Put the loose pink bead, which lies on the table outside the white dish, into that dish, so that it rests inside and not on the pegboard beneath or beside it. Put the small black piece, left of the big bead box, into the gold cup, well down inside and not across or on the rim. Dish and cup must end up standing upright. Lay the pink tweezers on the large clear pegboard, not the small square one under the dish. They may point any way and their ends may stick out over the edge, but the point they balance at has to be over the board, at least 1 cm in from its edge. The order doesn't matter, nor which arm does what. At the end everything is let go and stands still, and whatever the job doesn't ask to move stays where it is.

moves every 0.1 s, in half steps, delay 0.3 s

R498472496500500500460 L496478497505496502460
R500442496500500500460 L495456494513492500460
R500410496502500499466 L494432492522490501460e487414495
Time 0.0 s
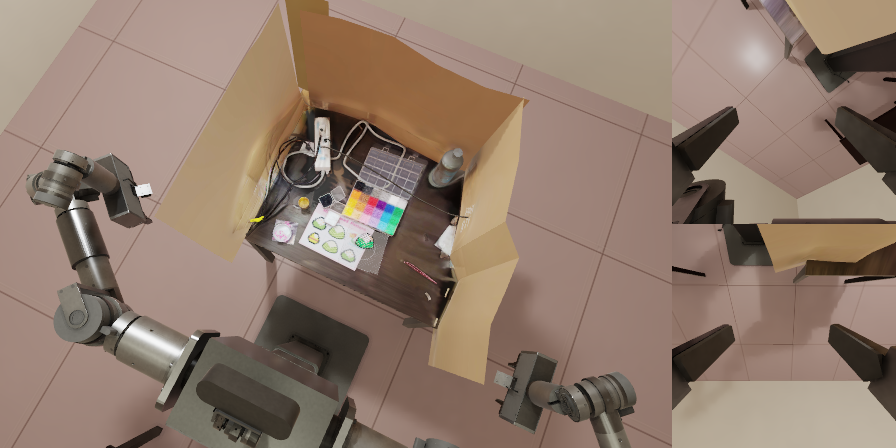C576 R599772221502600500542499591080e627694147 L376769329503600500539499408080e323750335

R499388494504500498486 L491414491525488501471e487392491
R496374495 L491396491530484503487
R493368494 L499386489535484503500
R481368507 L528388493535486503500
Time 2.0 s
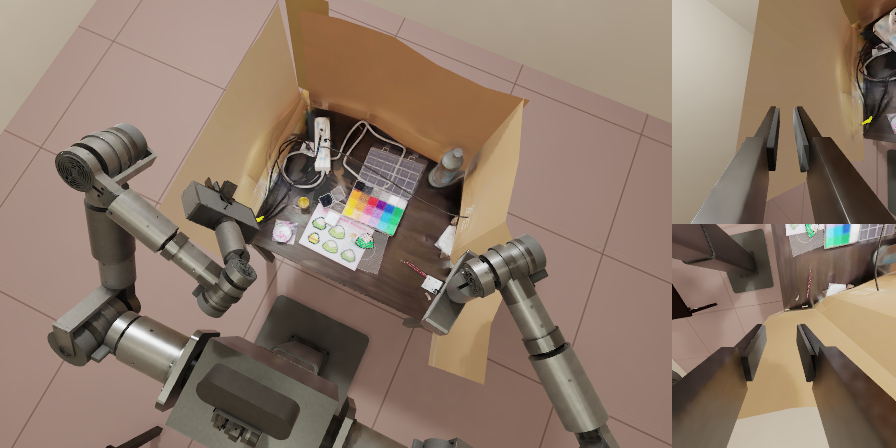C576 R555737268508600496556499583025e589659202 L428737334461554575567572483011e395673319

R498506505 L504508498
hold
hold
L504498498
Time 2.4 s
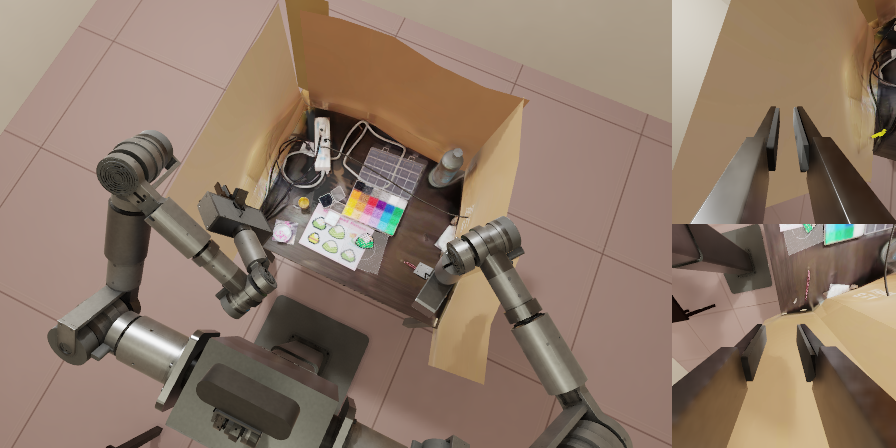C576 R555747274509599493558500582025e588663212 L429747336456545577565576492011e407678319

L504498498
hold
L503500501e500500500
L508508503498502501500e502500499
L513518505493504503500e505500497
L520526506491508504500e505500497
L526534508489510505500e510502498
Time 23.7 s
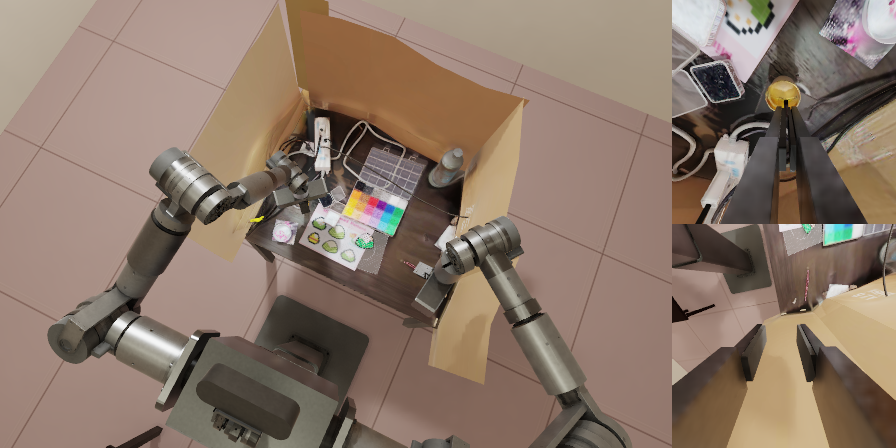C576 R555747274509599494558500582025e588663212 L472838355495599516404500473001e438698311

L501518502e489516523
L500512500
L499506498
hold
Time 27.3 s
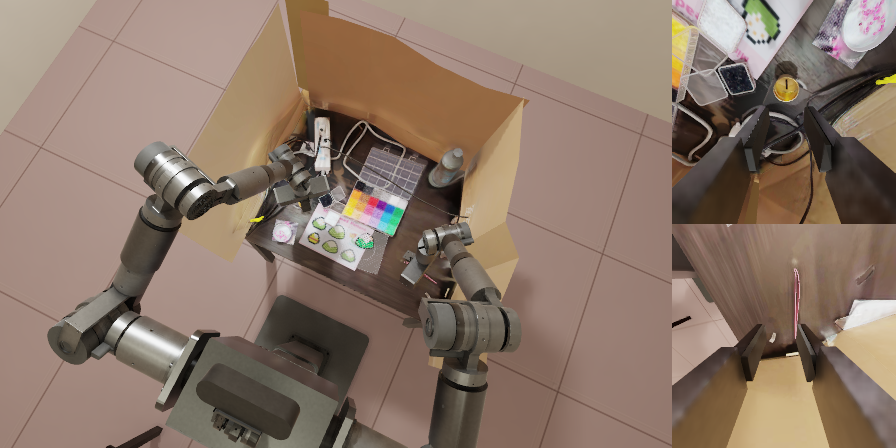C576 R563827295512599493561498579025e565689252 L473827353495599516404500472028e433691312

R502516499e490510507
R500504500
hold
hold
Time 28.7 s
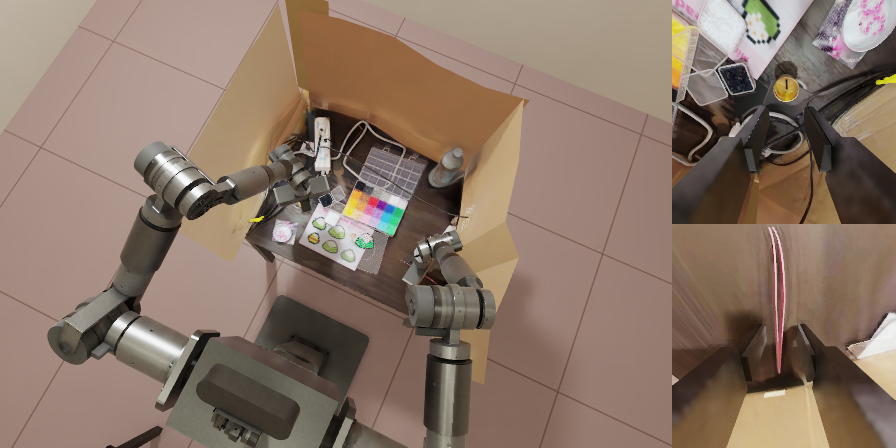C576 R568849297518598497557492582025e563705261 L473827353495599516404500472028e433691312

Re521506497
R496500502
hold
hold
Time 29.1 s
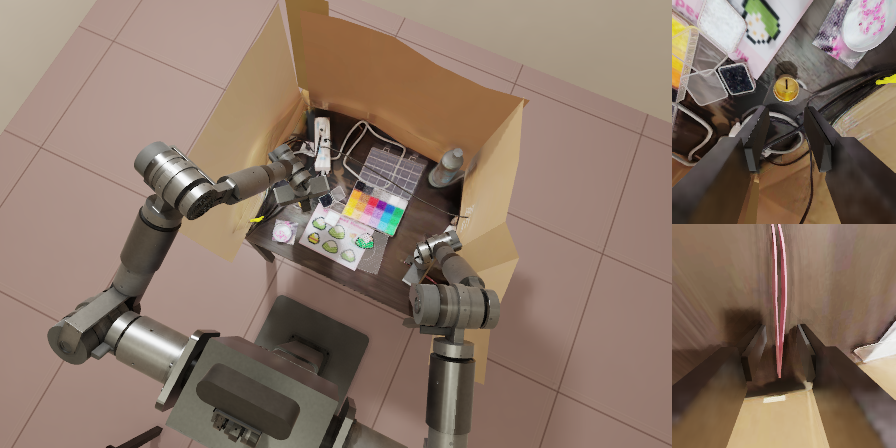C576 R569851297518598497556492582025e565707261 L473827353495599516404500472028e433691312

R500502500
R500504500
R500502500500500500495
R500500500500500500495e513504498
R500500500500500500492e513504498
R498500501500500500492
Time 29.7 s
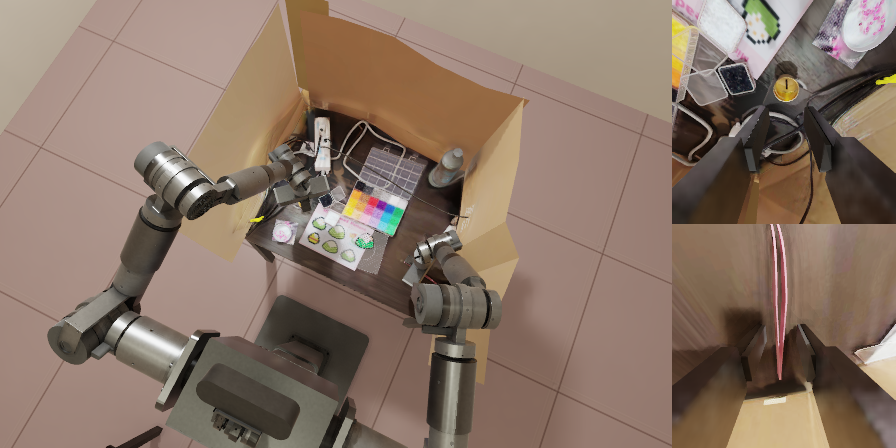C576 R569851297517598497557493582025e566707261 L473827353495599516404500472028e433691312

R500500500500500500493
R500502500500500500494
R500500500500500500495
R500500500500500500495
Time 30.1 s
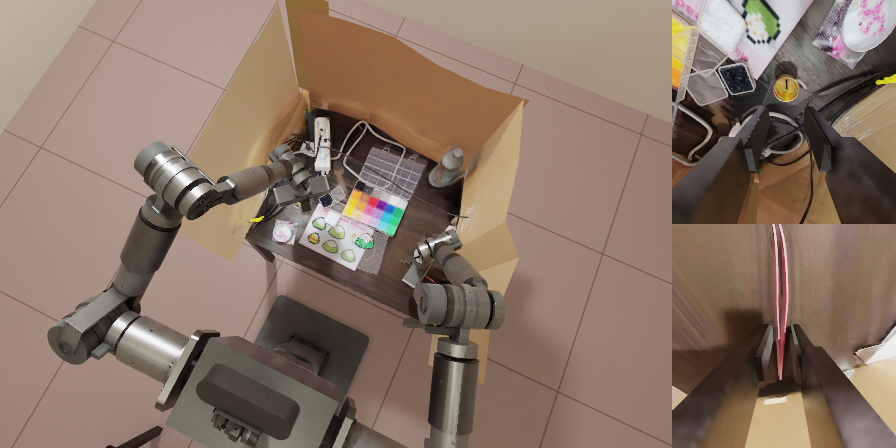C576 R569851297517598497557493582012e568708261 L473827353495599516404500472028e433691312

R500500500500500500495
R500500500500500500495
R502500499500500500495
hold
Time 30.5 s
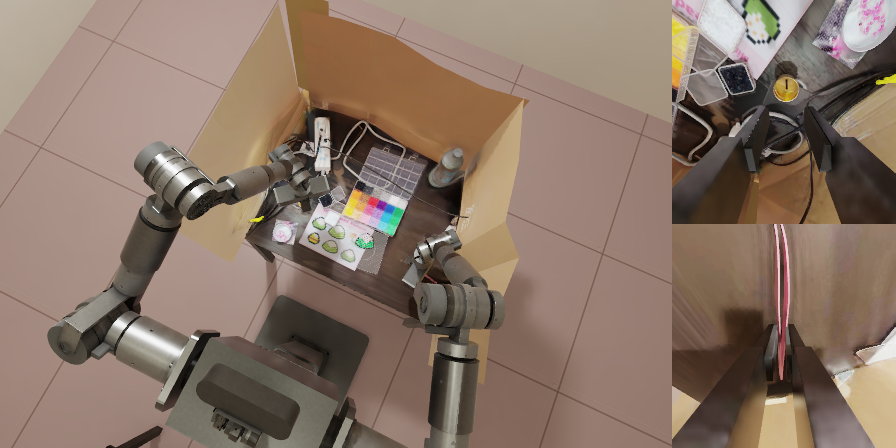C576 R569851297517598497557493582006e568708261 L473827353495599516404500472028e433691312

R500500500500500500506
R500490500
R500482500
R501468502
R501458502e531476481
R499474503e531488485
R497492504
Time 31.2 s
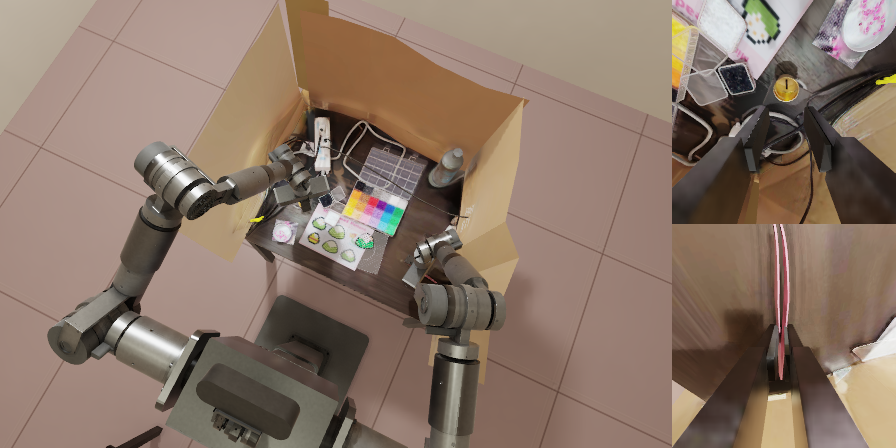C576 R569849297517598497557493582004e568706260 L473827353495599516404500472028e433691312

hold
hold
hold
hold
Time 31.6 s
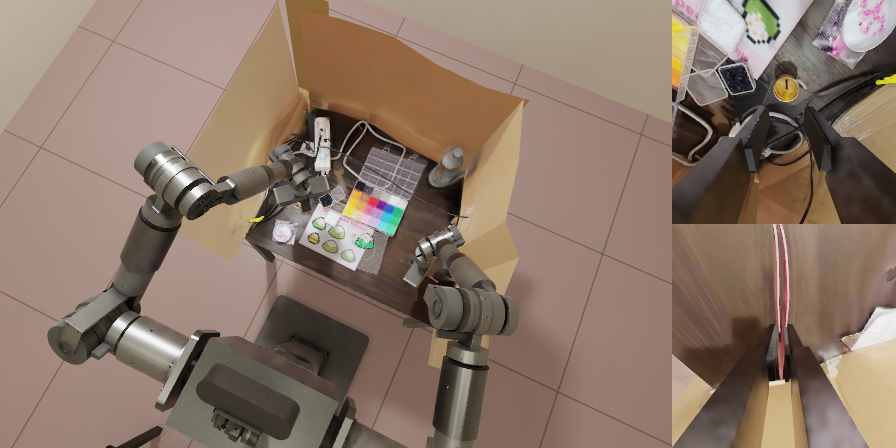C576 R568845297517598497557493582004e571704258 L473827353495599516404500472028e433691312

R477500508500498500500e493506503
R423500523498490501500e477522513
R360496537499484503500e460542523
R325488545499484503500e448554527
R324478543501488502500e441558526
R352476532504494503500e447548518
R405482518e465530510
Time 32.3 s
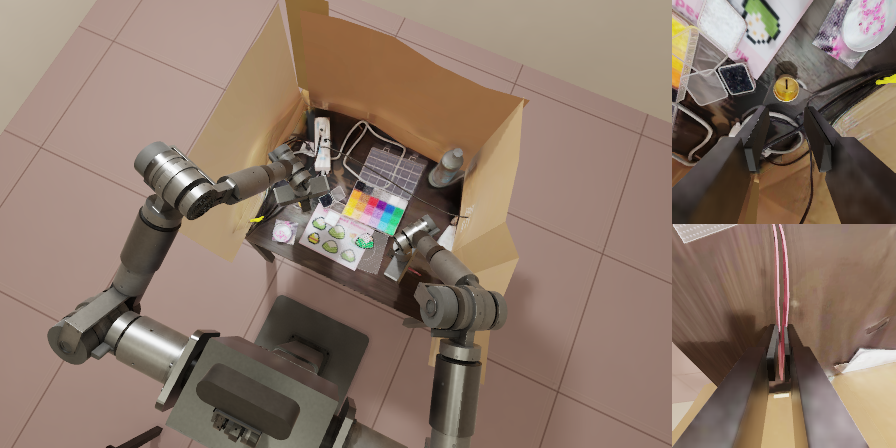C576 R550843303518598497551493586004e567709261 L473827353495599516404500472028e433691312

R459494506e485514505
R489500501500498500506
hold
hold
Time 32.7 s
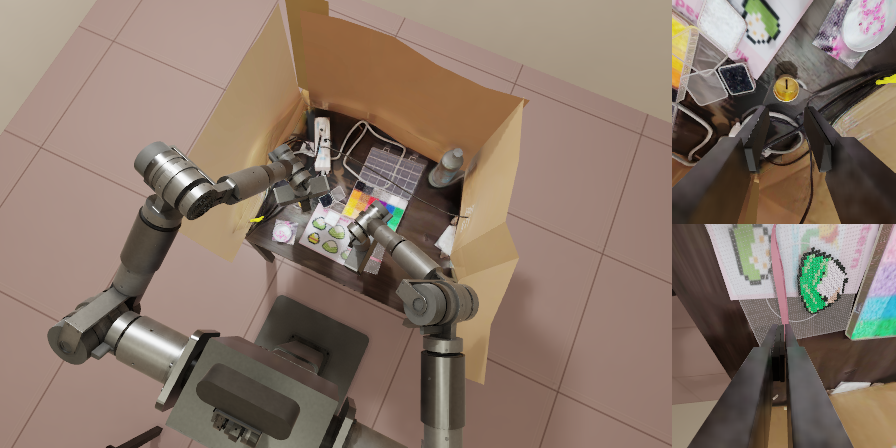C576 R524839309517599499547493588000e558717264 L473827353495599516404500472028e433691312

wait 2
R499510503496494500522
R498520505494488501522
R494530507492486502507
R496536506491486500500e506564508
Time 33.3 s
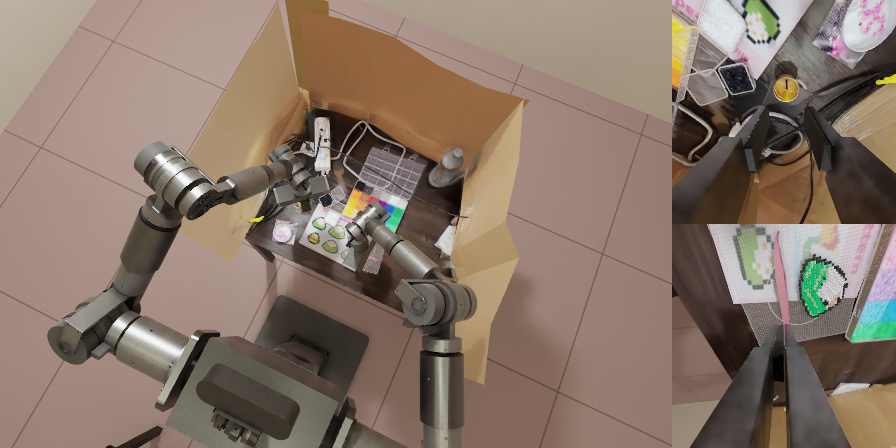C576 R524839309517598499546493589007e557719264 L473827353495599516404500472028e433691312

R492536502495492503500e507558506
R490534498495494504500
R497526499
R497520499
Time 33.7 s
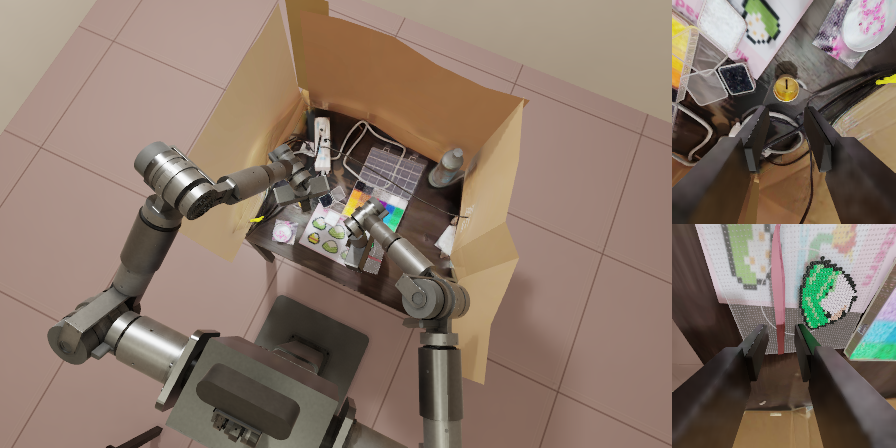C576 R524845311518598496536497593022e557728266 L473827353495599516404500472028e433691312

R499512498e511528499
R499508498e515530499
R496506497
hold
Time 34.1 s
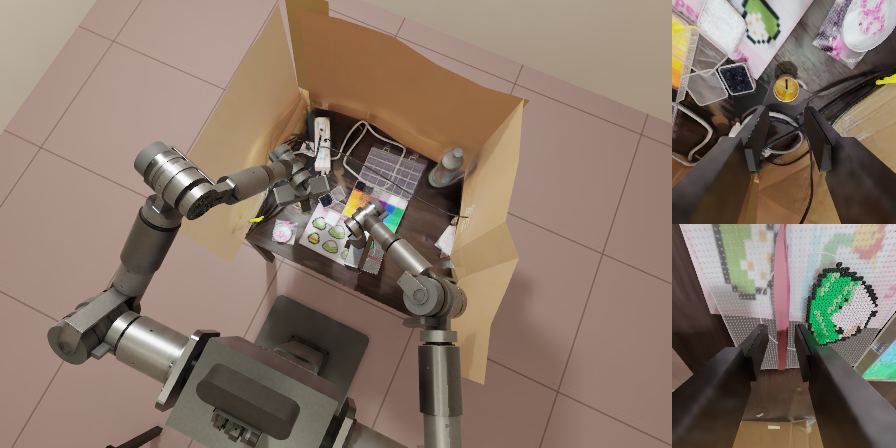C576 R523850311518598495534499594022e558733266 L473827353495599516404500472028e433691312

hold
hold
hold
hold
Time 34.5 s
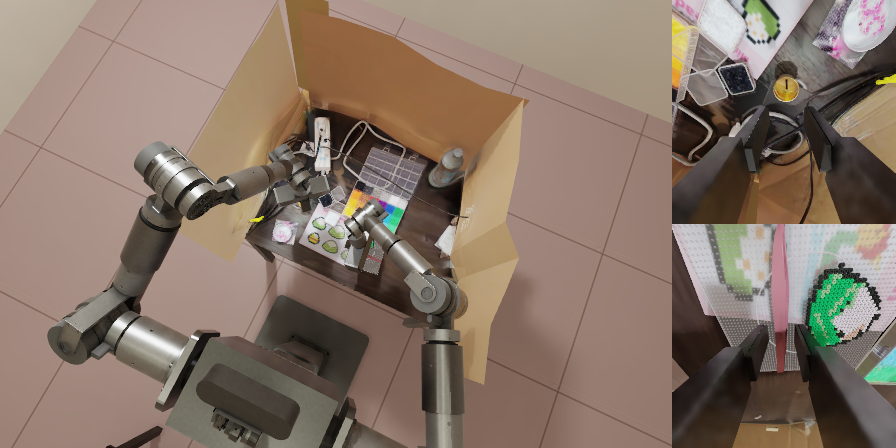C576 R523850311517598495534499594022e559737266 L473827353495599516404500472028e433691312

R500502500
R500502500500500500495
R500500500500500500495
R500500500500500500492
R500500500500500500492
R500500500500500500495
R500500500500500500495
R498500501500500500495
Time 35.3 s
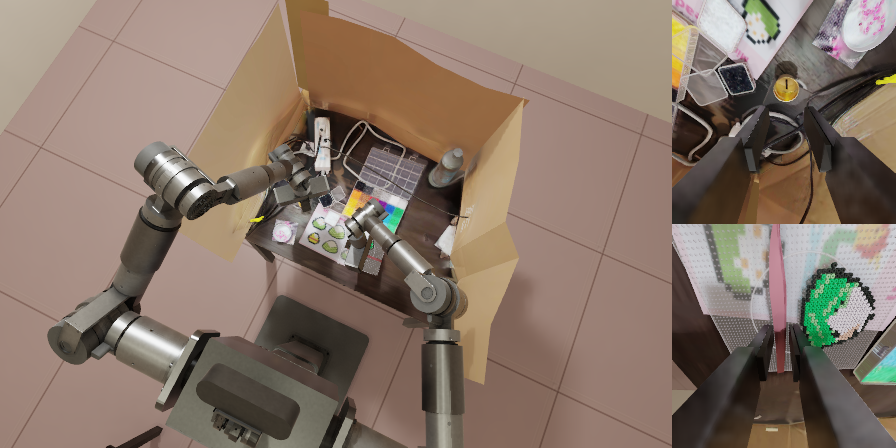C576 R524851311517598495534499594011e559737266 L473827353495599516404500472028e433691312

R500500500500500500495e504510498
R500500500500500500495e504508500
R497500499500502500495
R500500500500500500495
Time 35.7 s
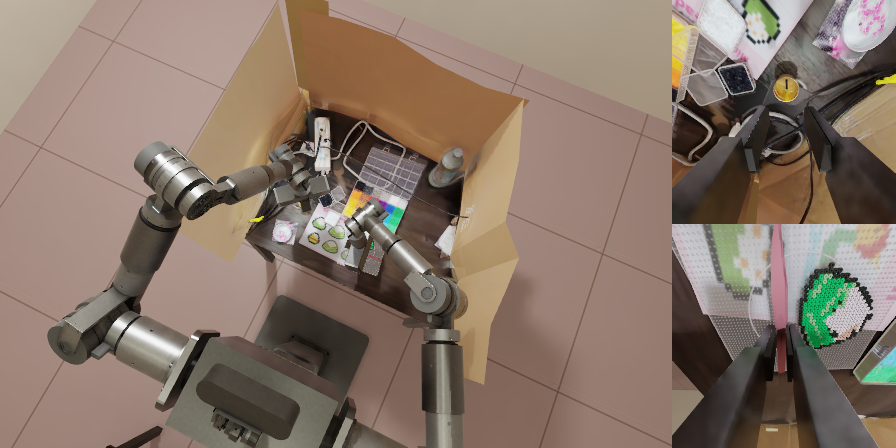C576 R524851311518598495534499594007e559737266 L473827353495599516404500472028e433691312

R500484500500500500506
R500468500
R501478502
R501494502e506506499
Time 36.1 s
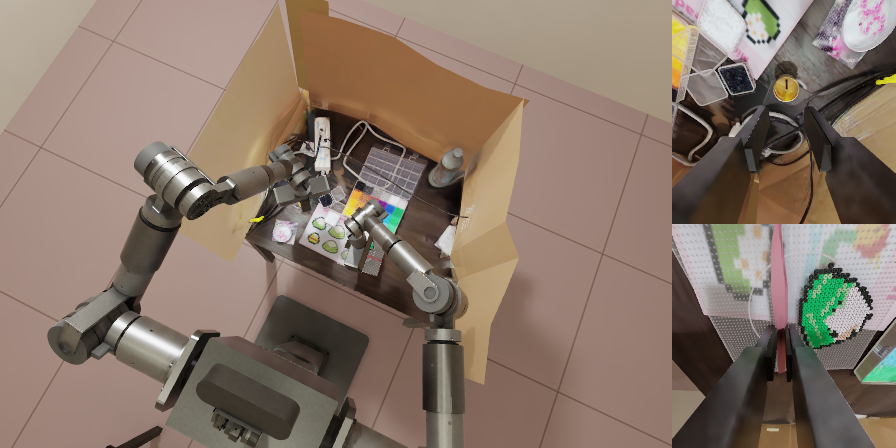C576 R523850311517598495534499594006e560737266 L473827353495599516404500472028e433691312

Re506510499
hold
hold
hold
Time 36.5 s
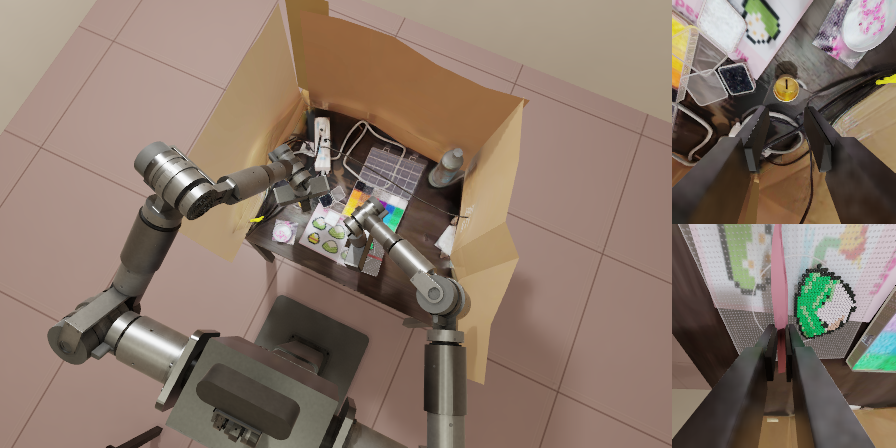C576 R523847311518598495534499594006e561736266 L473827353495599516404500472028e433691312

R500510500
R500520500
R499520498
R500514500e506528499
R500506500e508522498
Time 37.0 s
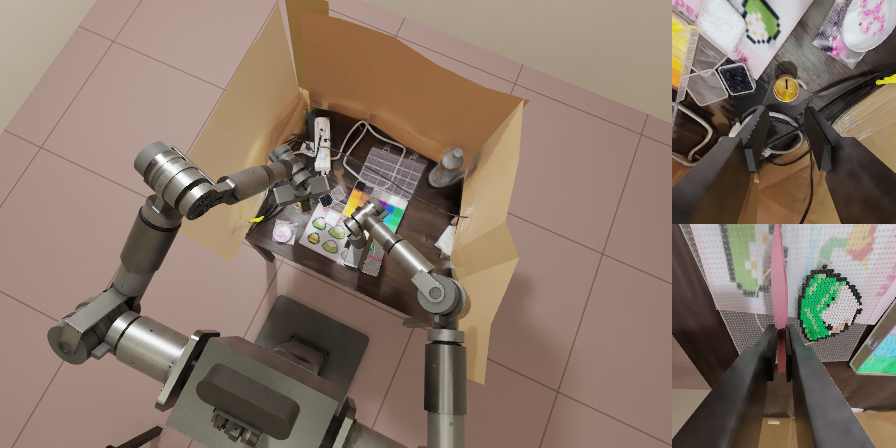C576 R523848311517598494534499594006e561737266 L473827353495599516404500472028e433691312

R496504497
hold
hold
R498500501500500500516
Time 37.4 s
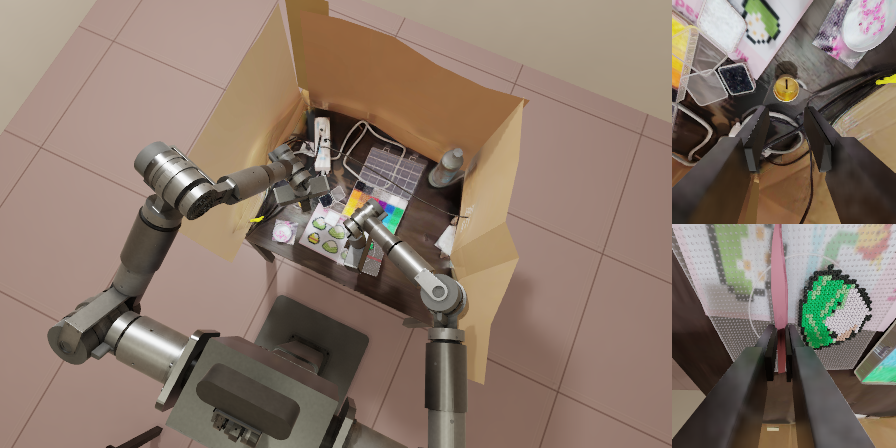C576 R523850311518598495534499594006e562741266 L473827353495599516404500472028e433691312

R500500500500500500516
R500500500500500500505
hold
hold
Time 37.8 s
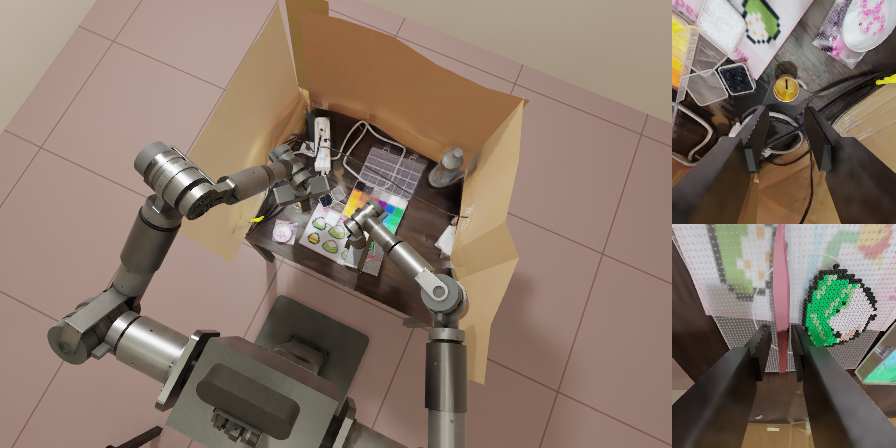C576 R523851311518598495534499594019e562741266 L473827353495599516404500472028e433691312

hold
R498480501
R496460502
R486442509500500500518
R479432512500500500518
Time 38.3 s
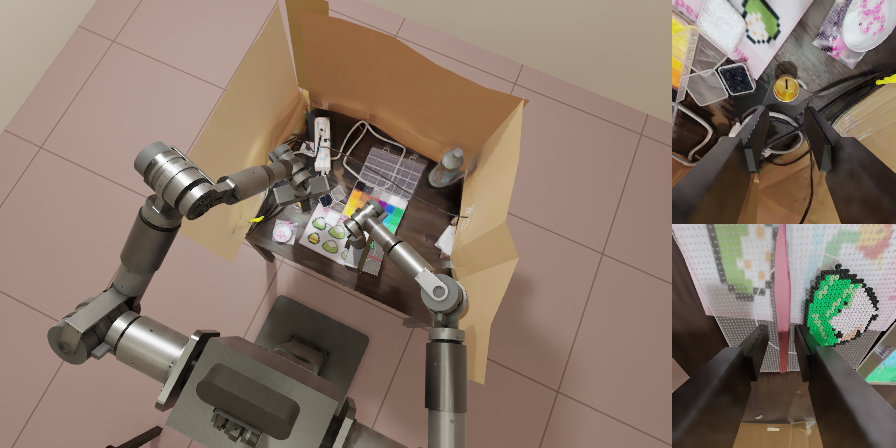C576 R523850311518598494534499594022e562740266 L473827353495599516404500472028e433691312

R485458509e497490499
R495488504e504506500
R495500498
hold
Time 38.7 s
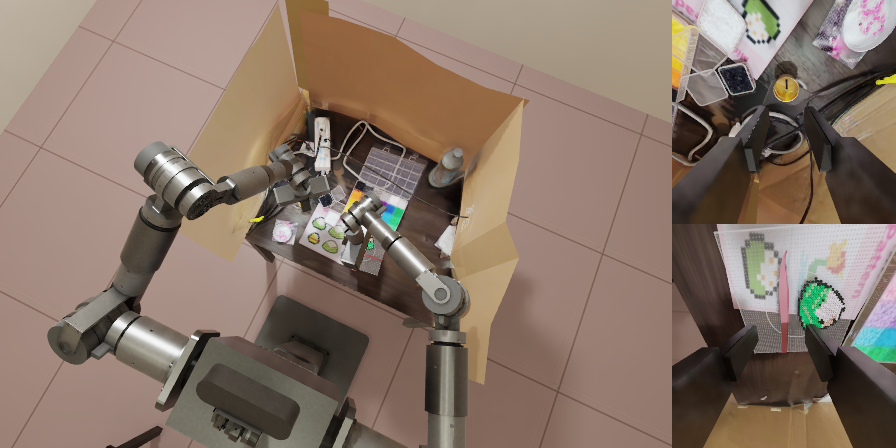C576 R521839312518598494535499594040e561735266 L473827353495599516404500472028e433691312

hold
hold
hold
hold
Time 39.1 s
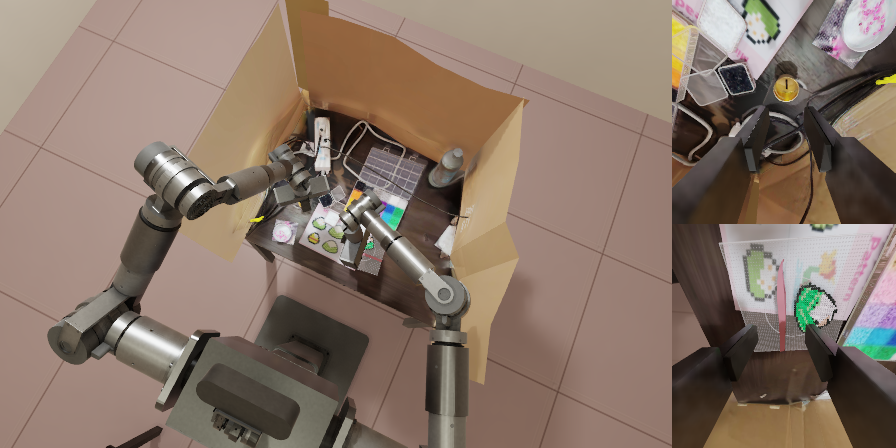C576 R520838313518598494535499594040e561735266 L473827353495599516404500472028e433691312

hold
hold
hold
hold
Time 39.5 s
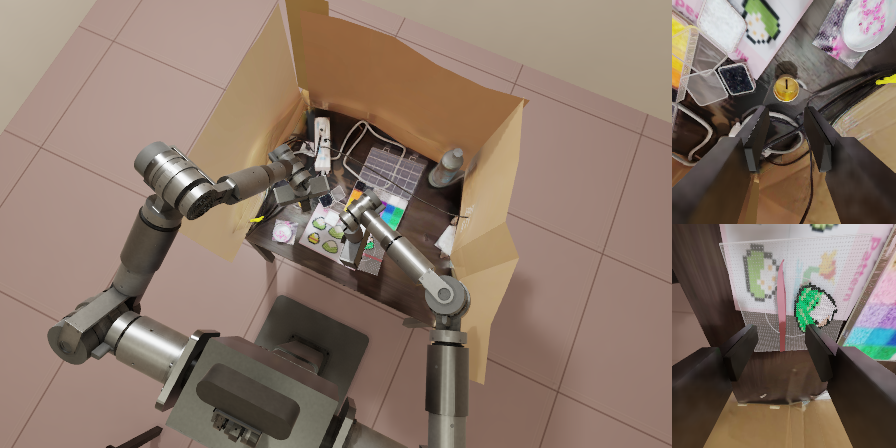C576 R520838313518598494535499594040e561735266 L473827353495599516404500472028e433691312

hold
hold
hold
hold
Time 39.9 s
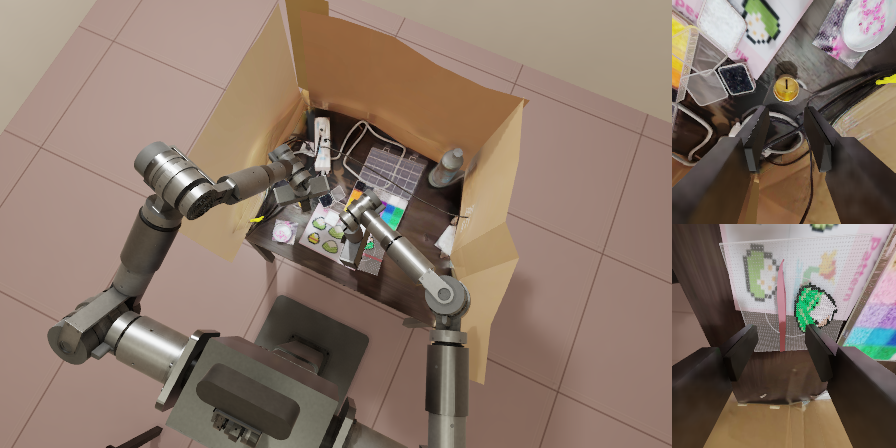C576 R520838313518598494535499594040e561735266 L473827353495599516404500472028e433691312

done
